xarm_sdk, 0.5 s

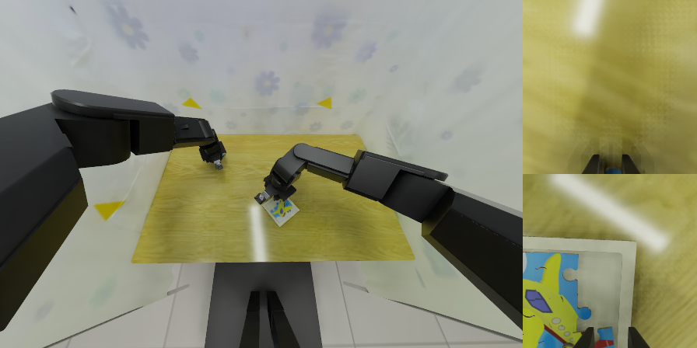R 419 -31 62, -13 15 -98, 76 65 0, 17. L 615 226 12, 1 -1 -100, -44 90 -1, 11. Base. Camera 218 25 596, 49 -1 -87, 0 -100 1
right.set_servo_cartesian([419.5, -31.1, 62.1, 179.9, -11.3, 130.5])
right.set_gripper_position(144)
left.set_servo_cartesian([614.8, 226.2, 12.2, -179.3, 0.0, -153.8])
left.set_gripper_position(93)
base.move(0.0, 0.0, 0.0)

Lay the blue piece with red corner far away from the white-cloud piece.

right.set_servo_cartesian([419.5, -31.1, 62.1, 179.9, -11.3, 130.6])
right.set_gripper_position(155)
left.set_servo_cartesian([613.9, 226.2, 11.4, -179.7, 0.2, -153.8])
left.set_gripper_position(151)
